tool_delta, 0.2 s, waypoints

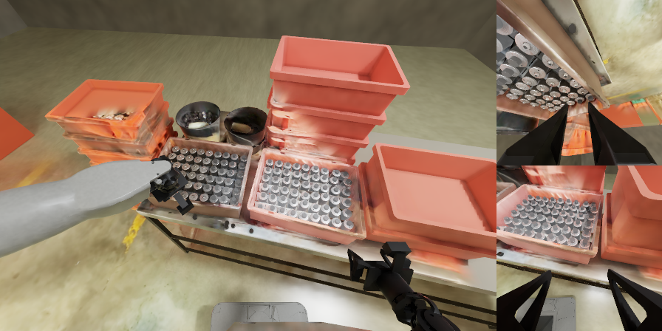R 336 576 124, 2 60 80, 100 -1 -2, 89. L -270 577 331, -28 91 30, -72 0 -69, 33. Base. Camera 743, 0 80 60, 100 0 0

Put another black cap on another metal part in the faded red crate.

R500500500500500500500 L516506491506502514501 B500500500
